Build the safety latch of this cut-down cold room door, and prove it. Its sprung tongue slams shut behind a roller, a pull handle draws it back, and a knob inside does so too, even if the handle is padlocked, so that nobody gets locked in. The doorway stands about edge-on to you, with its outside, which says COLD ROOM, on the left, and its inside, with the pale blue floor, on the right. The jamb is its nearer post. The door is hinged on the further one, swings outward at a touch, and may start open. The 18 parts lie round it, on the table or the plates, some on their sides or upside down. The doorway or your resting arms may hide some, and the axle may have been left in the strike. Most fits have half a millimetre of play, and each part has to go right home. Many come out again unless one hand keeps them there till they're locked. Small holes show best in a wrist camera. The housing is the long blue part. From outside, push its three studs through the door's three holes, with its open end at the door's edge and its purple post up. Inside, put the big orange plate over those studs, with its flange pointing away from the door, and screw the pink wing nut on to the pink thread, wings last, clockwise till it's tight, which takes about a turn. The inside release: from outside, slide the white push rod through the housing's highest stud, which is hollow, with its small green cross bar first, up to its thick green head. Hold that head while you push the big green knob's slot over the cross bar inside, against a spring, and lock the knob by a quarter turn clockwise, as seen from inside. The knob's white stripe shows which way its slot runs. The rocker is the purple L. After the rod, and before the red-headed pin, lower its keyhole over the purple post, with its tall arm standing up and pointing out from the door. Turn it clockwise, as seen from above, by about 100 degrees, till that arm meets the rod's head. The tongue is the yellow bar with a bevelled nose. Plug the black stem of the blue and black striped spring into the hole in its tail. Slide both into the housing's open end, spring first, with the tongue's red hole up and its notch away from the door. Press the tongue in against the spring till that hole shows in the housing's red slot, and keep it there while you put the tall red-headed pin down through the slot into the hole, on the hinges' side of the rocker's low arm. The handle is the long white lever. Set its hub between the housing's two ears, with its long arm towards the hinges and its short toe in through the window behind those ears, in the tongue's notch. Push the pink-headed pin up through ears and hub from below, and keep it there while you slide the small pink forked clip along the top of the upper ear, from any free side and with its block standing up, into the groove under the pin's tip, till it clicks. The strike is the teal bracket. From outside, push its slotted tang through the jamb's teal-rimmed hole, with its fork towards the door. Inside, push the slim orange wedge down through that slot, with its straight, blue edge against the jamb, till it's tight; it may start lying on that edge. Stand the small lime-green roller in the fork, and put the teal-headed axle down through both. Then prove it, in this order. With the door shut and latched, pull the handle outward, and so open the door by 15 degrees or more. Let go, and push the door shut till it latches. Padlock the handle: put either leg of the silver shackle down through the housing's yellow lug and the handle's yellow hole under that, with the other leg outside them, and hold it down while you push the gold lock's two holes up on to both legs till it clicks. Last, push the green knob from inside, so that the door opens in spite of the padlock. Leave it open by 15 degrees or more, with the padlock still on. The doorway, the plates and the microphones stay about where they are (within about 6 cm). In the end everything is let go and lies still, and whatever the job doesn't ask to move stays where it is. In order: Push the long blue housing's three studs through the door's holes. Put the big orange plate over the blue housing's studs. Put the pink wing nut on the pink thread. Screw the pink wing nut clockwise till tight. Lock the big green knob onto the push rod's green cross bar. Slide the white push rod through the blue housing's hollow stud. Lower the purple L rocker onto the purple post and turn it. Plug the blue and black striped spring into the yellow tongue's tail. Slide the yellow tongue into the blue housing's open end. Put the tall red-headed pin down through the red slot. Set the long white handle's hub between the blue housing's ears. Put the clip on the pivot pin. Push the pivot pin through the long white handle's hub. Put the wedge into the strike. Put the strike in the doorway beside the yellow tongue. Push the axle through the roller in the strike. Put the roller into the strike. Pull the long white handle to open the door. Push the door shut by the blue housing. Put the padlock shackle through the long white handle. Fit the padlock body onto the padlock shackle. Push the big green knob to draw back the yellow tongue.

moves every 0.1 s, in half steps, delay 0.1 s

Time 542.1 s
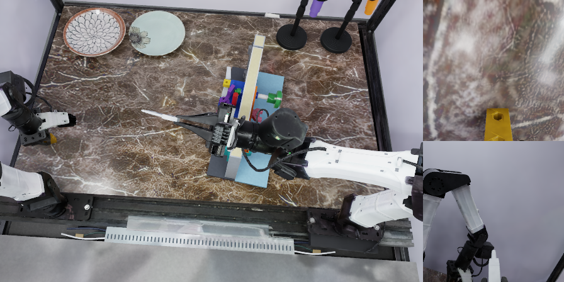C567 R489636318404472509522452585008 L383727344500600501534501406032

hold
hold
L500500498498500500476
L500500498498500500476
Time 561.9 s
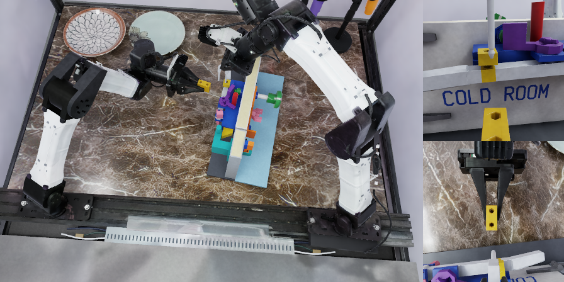C567 R513673375451586516531500595008 L503704377595500468468500405016

R502506500
R500506502
R498506500
R496506500
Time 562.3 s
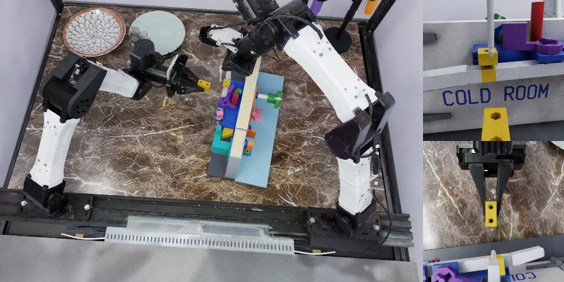C567 R514673374453587516531500595008 L503704377595500468468500405016

R496506500
R496506500
R496506500
R496506500
R496506500
R496502500
R496500498
R496494498
R494490498
R494490498
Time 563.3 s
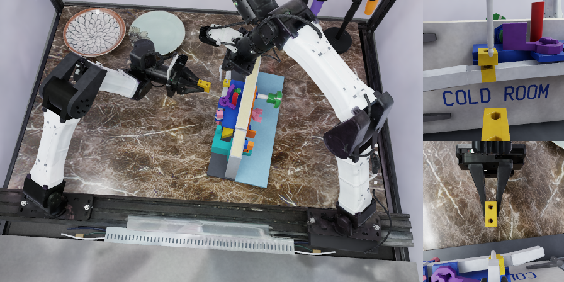C567 R514673375453587515532500595008 L503704377595500468468500405016

R496490498
R496490498
R496490498
R496490496
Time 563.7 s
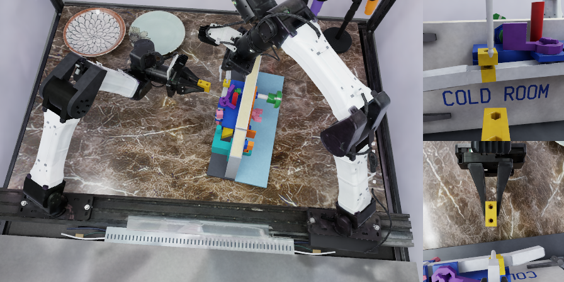C567 R514673375454587515532501595007 L503704377595500468468500405016

R496490498
R496490498
R498490498
R498490500
R498492500
R500492500
R498492500
R500492502
R500492502
R500492502
R498492500
R498492500
R500492500
R500496504502498504493
R500498506500496504493
R500496504502498502493
R500496502
R500496502
R500496502
R500496502
R500496502
R500496502
R500496502
R500496502
R500496502
R500496502
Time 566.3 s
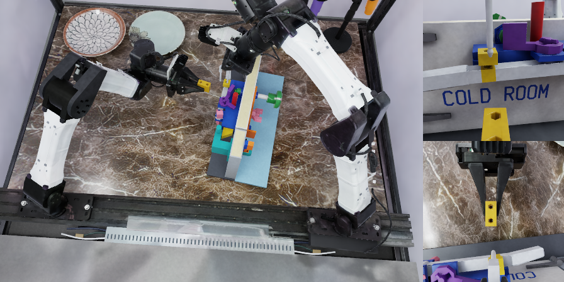C567 R514673375454587515531500595007 L503704377595500468468500405016

R498496500
R496496498
R494496496
R496496496
R490498494500502502493
R486500495
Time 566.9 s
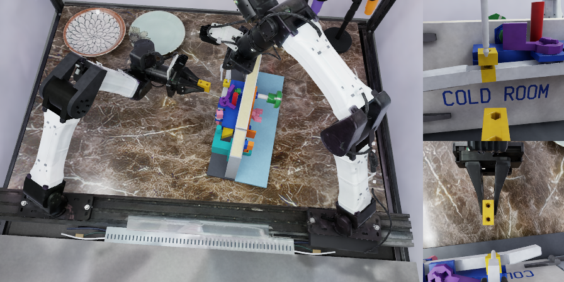C567 R515673376454587515531500595007 L503704377595500468468500405016

R492498498
R500496502
R500496502
R500496500
R500496500
R498496500
R498496500
R498496500
R500496500
R500496500
R500496500
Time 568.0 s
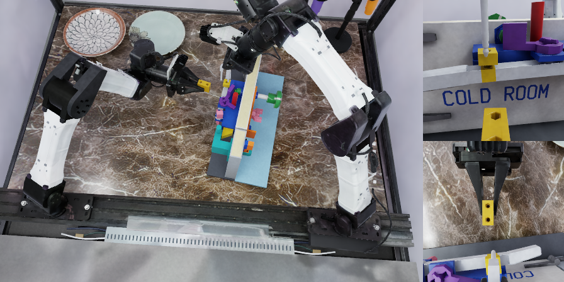C567 R515673376453587515532500595007 L503704377595500468468500405016

hold
hold
hold
hold
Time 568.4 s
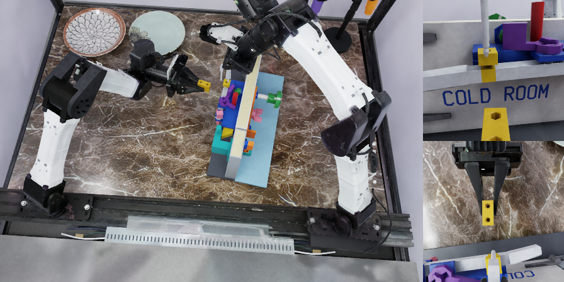C567 R515673376453587515532501595007 L503704377595500468468500405016

hold
R496498500
R492500500
R496498498
R498496498502498502493
R498496498
R498496496
R498496498
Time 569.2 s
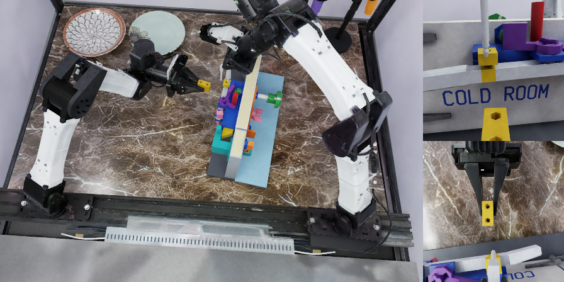C567 R515673376453587516533501594007 L503704377595500468468500405016

hold
R496498498
R496498498
R496498498
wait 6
R496500498
R494502498
R494506496
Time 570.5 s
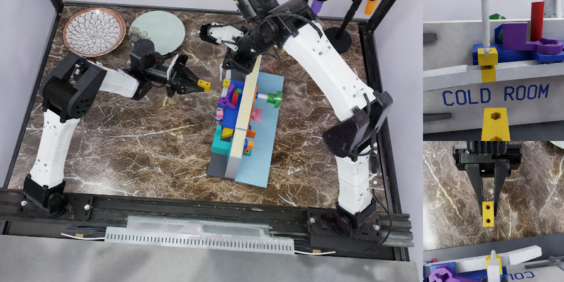C567 R514673375453587516532500595007 L503704377595500468468500405016

R494508496
R500510498
R506508502
R506508502
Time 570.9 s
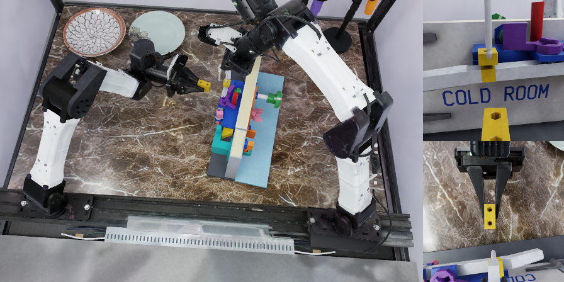C567 R514673375452586516532500595007 L503704377595500468468500405016

R504508502
R504508502
R504508502
R504508502
R504508502
R504508502
R504508502
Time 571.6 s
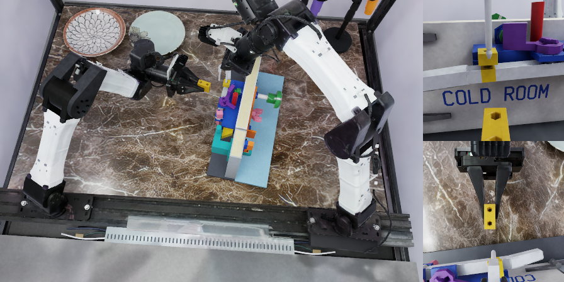C567 R514673375452586517532499595007 L503704377595500468468500405016

R504508502
R504508502
R504508500
R502508498
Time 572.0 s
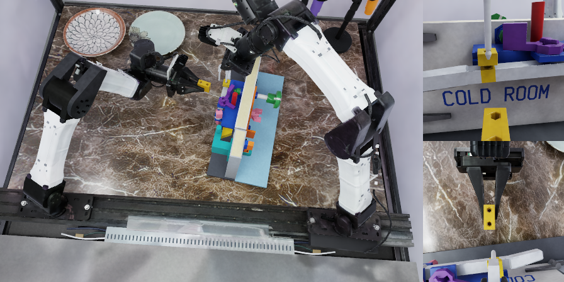C567 R514673375452586517532499595007 L503704377595500468468500405016

R502506498
R502502496
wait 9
R500506504500500500493
R496512510504502502493
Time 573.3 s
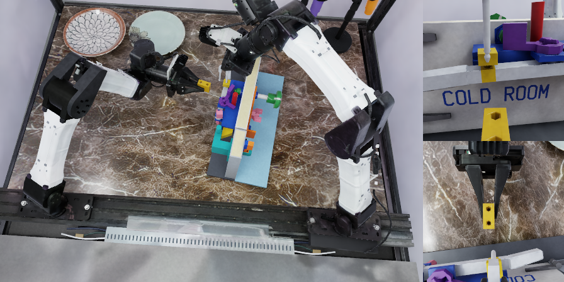C567 R514674375452586516532499595007 L503704377595500468468500405016

R499520512
R496526510
R498518510504504504493
R498508508506504504493
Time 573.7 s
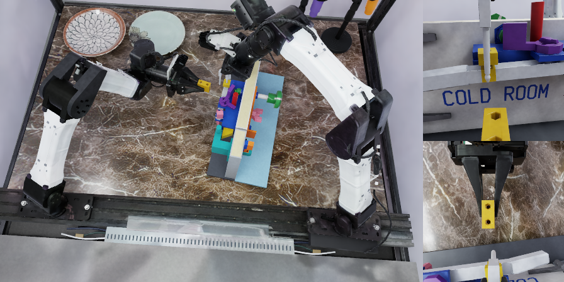C567 R514680376453587515532501595007 L503704377595500468468500405016

R498506508506502504493
R498506508506502504493
R498504508504502504493
R498504506
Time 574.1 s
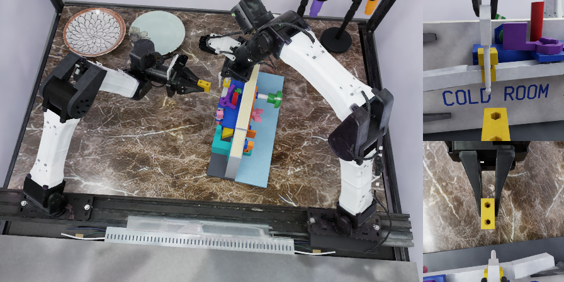C567 R514683376453587515532501595007 L503704377595500468468500405016

R500502504
R498502502504502502493
R500502502
R500504502
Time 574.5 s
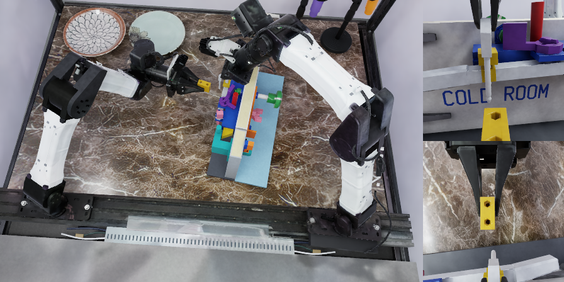C567 R514685376453587515532501595007 L503704377595500468468500405016

R502504504
R502502504
R502502504
R502502504
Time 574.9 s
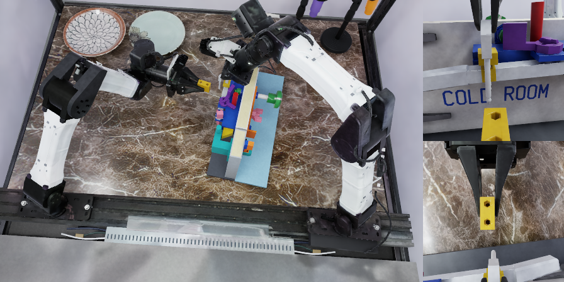C567 R514685376452587515532501595007 L503704377595500468468500405016

R502502504
R502502504
R502502504
R502502504
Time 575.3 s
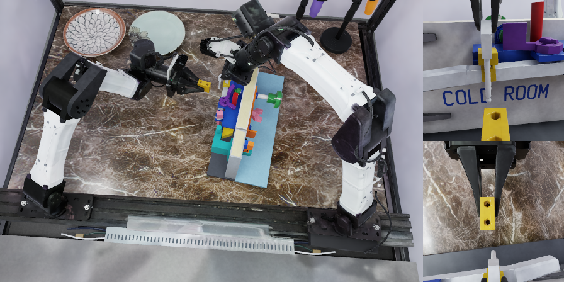C567 R514685376452586516532500595008 L503704377595500468468500405016

R502502504
R502502504
hold
hold
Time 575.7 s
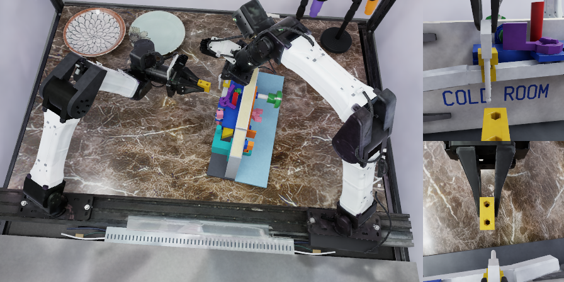C567 R514685376452586516532500595008 L503704377595500468468500405016

hold
L516514501500496500490
L530530503500494502490
L542538496
L548540492498498502490
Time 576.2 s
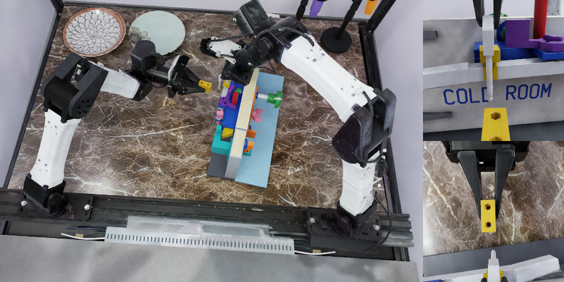C567 R514685376452586516533501595008 L505706377595500470470499405016

L538524494
L532508498504500500490
L528498501504500498490
L528496499
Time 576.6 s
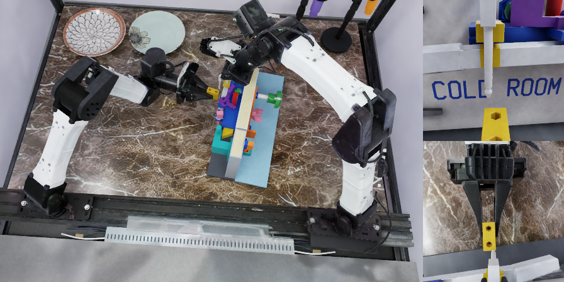C567 R514685376452586516533501595008 L510710375595501470470497405016

L524502497
L520504495500502500490
L520500499
L522496499
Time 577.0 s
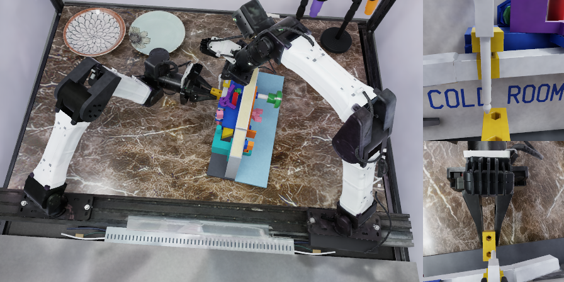C567 R514685376452586516533501595007 L513710374595501469469498405016

L524496497502502500490
L522500497
L516504499
L510506502
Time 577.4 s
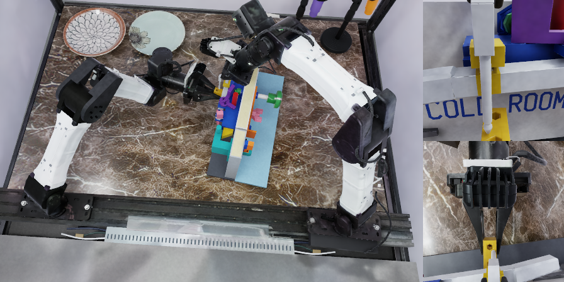C567 R514685376452586516533501595007 L515709374595501468468499405016

L506508502
L506506502
L506506502
L506506500
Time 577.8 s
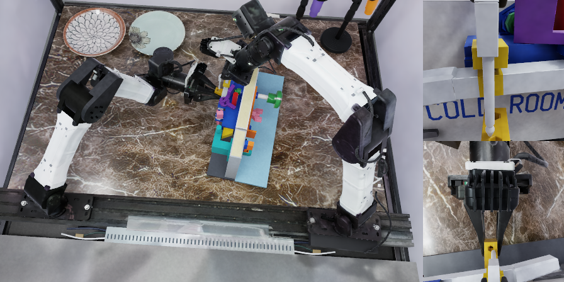C567 R514685376452586516533501595007 L516709374595501468468499405016

L504502500
hold
hold
hold
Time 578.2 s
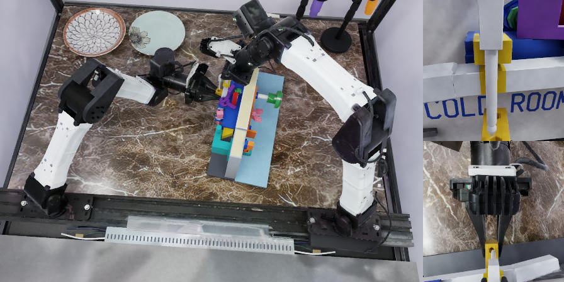C567 R514685376452586516533500595007 L516710374595502468468498405016

hold
hold
L500496502500500498490
L500492504
L500492504
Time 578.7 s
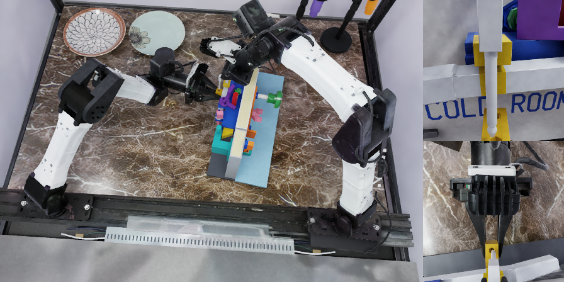C567 R514685376452586516533500595007 L516709374595501468468499405016

L500494502
L498496502
hold
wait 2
R500504500498500498493 L498496502496498500490
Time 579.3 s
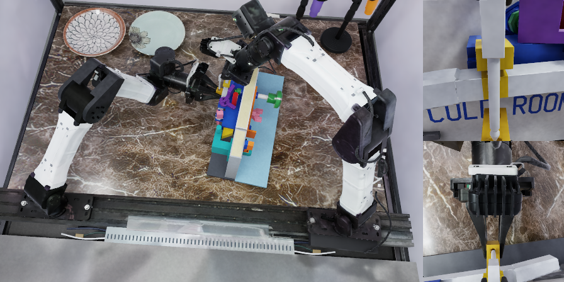C567 R514685376452586516533500595007 L516709374595501468468500405016

R502508498 L498494502
R504510498498500496493 L498494502
R504514498496500494493 L496492500
R504512498496500494493 L496492500
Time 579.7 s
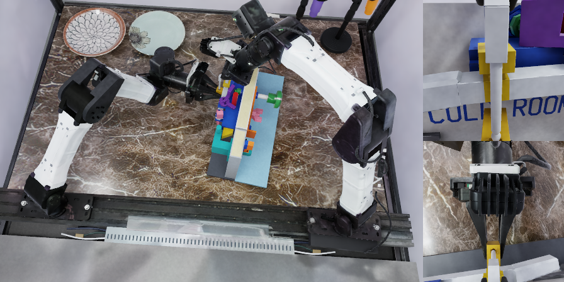C567 R514685376452586516533500595007 L516708374595501468468498405016

R504512498496500494493 L496490500
R504512498496500494493 L498486498
R504512498496500494493 L500484496502500498490
R504512498496500494493 L500484496
R504512498 L500484498
R504512498 L498486500
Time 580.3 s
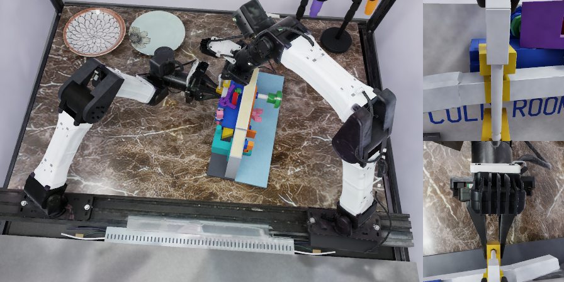C567 R514685376452586516533500594007 L517708374595500468468498405016

R504512498 L498486500
R504512498 L498486500
R504512498 L498486500
R504510498 L498486500
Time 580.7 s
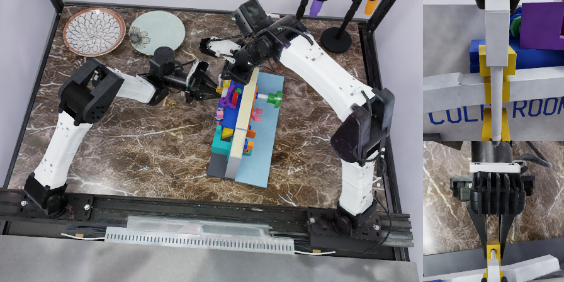C567 R514685376453587516533501594007 L517708374595500468468498405016

R504510498 L498486498
R504510498 L500488498
R504510498 L500488498
R504510498 L498488498
R504510498 L498492500
R504510498 L500496500
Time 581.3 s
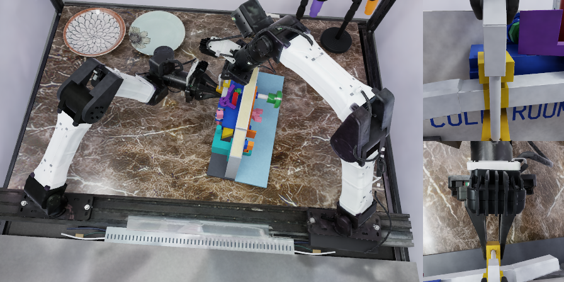C567 R514685376453587516533501595007 L516707374595500469469499405016

R502508498
R502508498
R502508498
R502508500
R502508500
R502508500
R502508500
R502508500
R504510498 L500496500
R504512498 L500490502502500498490
R506516498 L500486502
R506518496496500496493 L500480502
R508518494496500496493 L502476502504500498490
R506518494496500496493 L502474500504500496490
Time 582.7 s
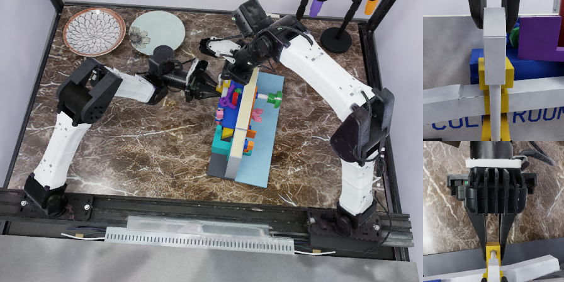C567 R514685376453587516532501595007 L517706374595500469469499405016

R506518494496500496493 L502472500506500496490
R506518494496500496493 L502468502508500496490
R506518494496500496493 L500464502508500494490
R506518494496500496493 L500460502510500494490
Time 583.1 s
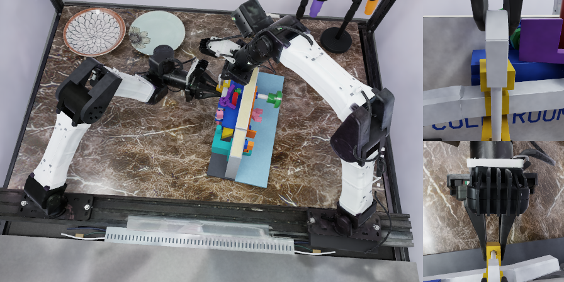C567 R514685376453587516532501595007 L517706374595500469469498405016

R506518494496500496493 L502460502510500492490
R506518494496500496493 L502460502510500492490
R506518494496500496493 L502460502510500492490
R506518494496500496493 L502460502512500491490
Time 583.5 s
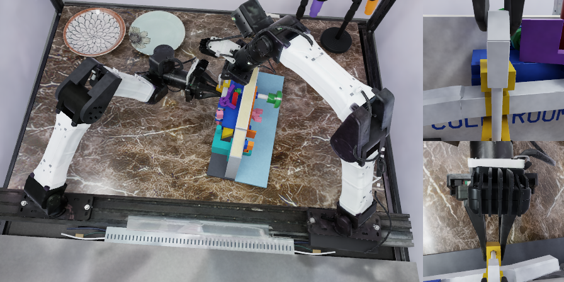C567 R514685376453587516532501595007 L517706374595501469469497405016

R506518494496500496493 L500460504512500491490
R506518494496500496493 L500460504512500491490
R506518494496500496493 L500462504510500492490
R506518494496500496493 L502466502510500494490
R506518494496500496493 L502474500508500494490
R506518494496500496493 L502474502508500494490
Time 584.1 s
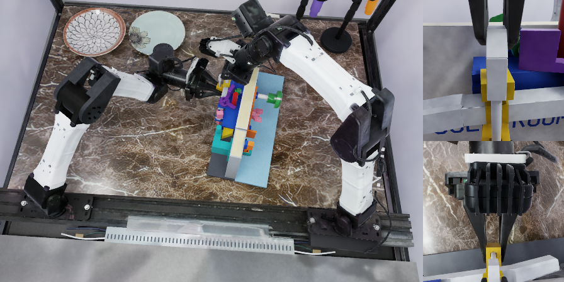C567 R514685376453587516532500595007 L517704374595500469469498405016

R506518494 L502474502508500494490
R506518494 L500474502508500494490
R506518494496500496493 L502476502508500494490
R506518494496500496493 L502476502508500494490
R506518494496500496493 L502476502508500494490
R506518494496500496493 L500476502508500494490
R506518494496500496493 L500476502508500494490
R506518494496500496493 L500478502508500494490
R506518494496500496493 L502478502508500494490
R506518494496500496493 L502478502508500494490
R506520494496500496493 L502480502508500496490
R504520494496500496493 L500480502508500496490
R506522494494500494493 L500484502506500496490
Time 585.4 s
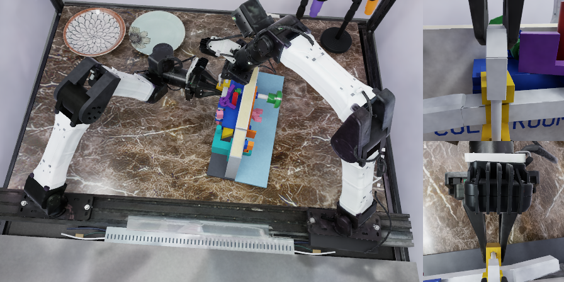C567 R514684376453587516532500595007 L517704375595500469469499405016

R506524494494500494493 L500484502506500496490
R506522494494502494493 L502484500506500496490
R504522496496502496493 L502484500506500496490
R504522496496502496493 L502484500506500496490
R506522496496502496493 L500486502506500496490
R506524494494502494493 L500486502506500496490
R508524494494502494493 L500486502506500496490
R506522494494502494493 L500486500506500496490
R506522496494502496493 L502486500506500496490
R506522498494502496493 L500486500506500496490
R506522498496502496493 L500486502506500496490
R504522496496502496493 L500486502506500496490
R502518496 L500492500502500498490
R504516496496500498493 L500498500500500500490
R504514498 L500502500498500502490
R502512498 L500506498
R500512496 L500506498
R500512496 L500506500
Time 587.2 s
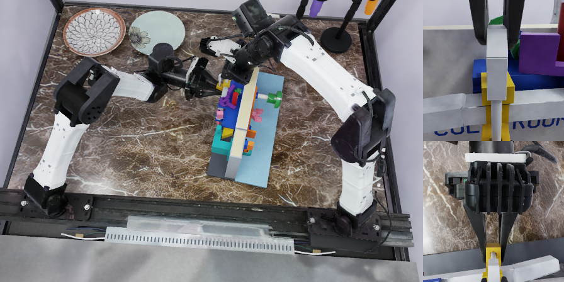C567 R514684376453587516532500595007 L517704375595500469469498405016

R500510498 L498506500
R500510498 L498506500
R500510498 L498506498
R500510498 L500506498
R500510498 L500506498
R500510498 L500506500
R500510498 L498506500
R500510498 L498506500
R500510498 L500506498
R500510498 L500506498
R500510498 L500506498
R500510498 L500502500
R500510498 L500498500
R500510498 L500498500500500500522
R500510498 L500498500500500500522
R500510498 L500504500498500500519
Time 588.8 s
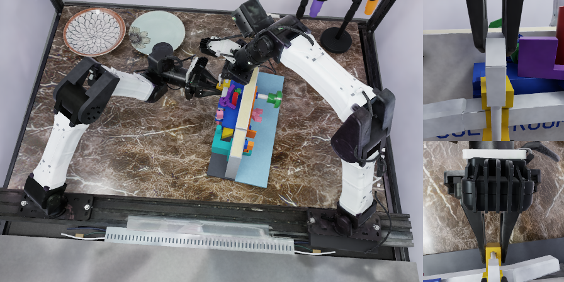C567 R514685376453587516532500595007 L516701374595499468468501405027

R500506496 L500500500500500500500
R500506496
R500506496
R500506496
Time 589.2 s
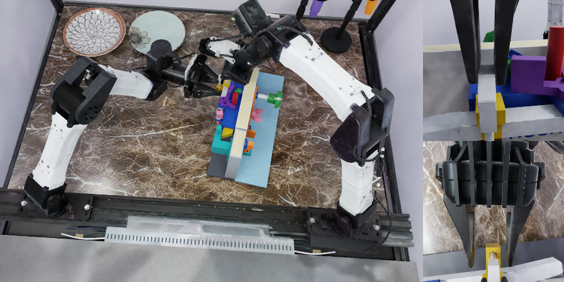C567 R514685376453587516532500595007 L516699374594499467467501406037

R500506496 L500512506500496502500
R500506496 L501522512500494502500
R500506496 L501530512498494502500
R500506496 L500536510
R500506496 L487536511498498502500
R498506496 L475534513
R500506496 L465534514
R500506496 L467534514
R500506498 L468564508485500513500
R500506496 L484652503458502534500
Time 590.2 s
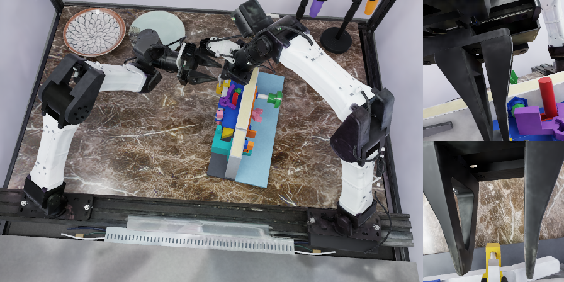C567 R514685376453587516532500595007 L512679376594490468472528408037

R498506496 L494722510434502549500
R498506496 L499740516427502554500
R500506496 L499740516423500554500
R500506498 L499740518423500554500
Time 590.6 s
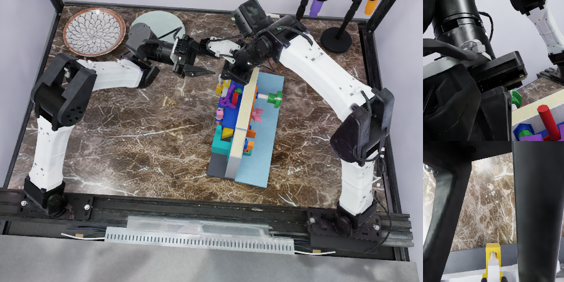C567 R514685376453587516532500595007 L511673374593488465473539412037

R500506498 L501740518423500554500
R498506496 L501736518423500554500
R498506496 L505720512426500552500
R498506496 L506684508436502545500
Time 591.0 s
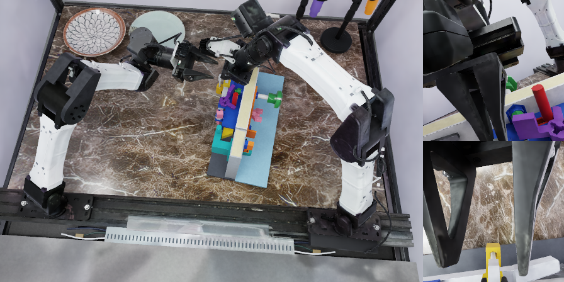C567 R514685376453587516532500595007 L510682376594491467471530409037

R500506498 L506644506448502537500
R500506498 L500612506457500530500
R500506498 L492588508465500524500
R498506496 L486562509473498519500
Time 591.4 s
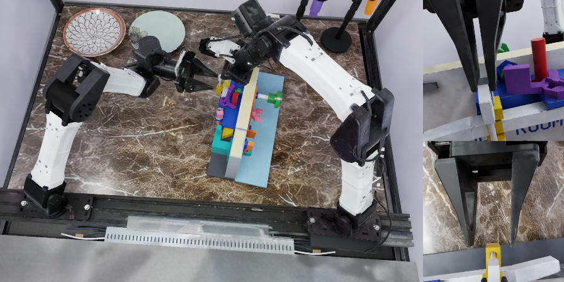C567 R514685376453587516532500595007 L510696376595496468469513406037

R498506496 L483548511479500515500
R498506496 L482544507481500513500
R500506496 L486540503483502513500
R500506496 L492538498483502511500
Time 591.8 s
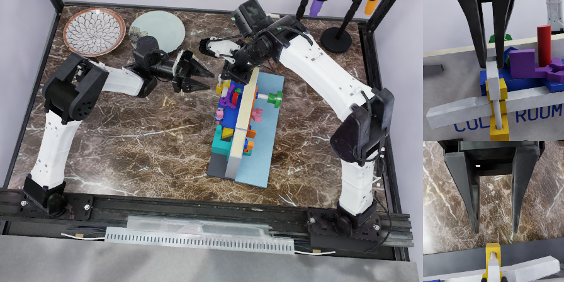C567 R514685376453587516532500595008 L508698378595497470470509405037

R500506496 L496536496483502511500
R500506496 L498534496485502511500
R500506496 L498534496485502511500
R500506496 L500532498485502511500
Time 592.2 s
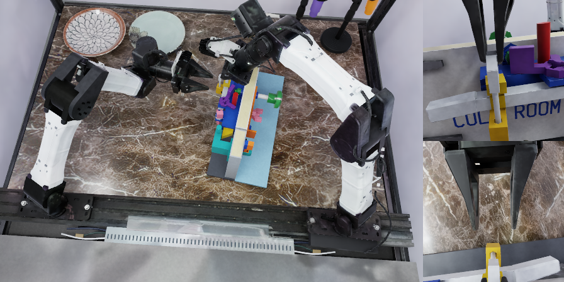C567 R514685376453587516532500595008 L507699378595497470470508405037

R498506496 L500530498486502509500
R498506496 L500528498488502509500
R498506496 L500522498490502506500
R500506496 L500514500494500504500
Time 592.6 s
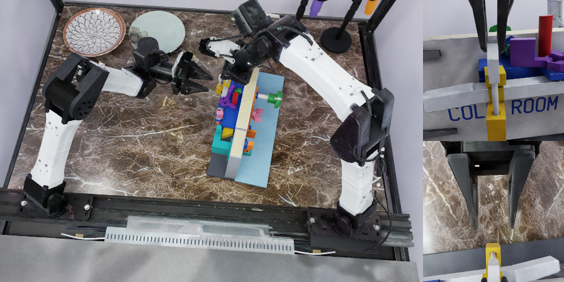C567 R514685376453587516532500595008 L507701378595499469469502405037

R500506496 L500504500
R500506496
R498506496
R498506496
